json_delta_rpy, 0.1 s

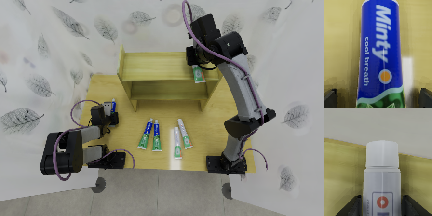R 391 -107 379, 60 13 -79, 22 -98 0, 31. L 256 335 18, 64 4 -77, 5 -100 0, 64. Camera -74 -3 896, 40 4 -92, 4 -100 -2

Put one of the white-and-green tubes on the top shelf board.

{"right": {"grip": 0.00}}
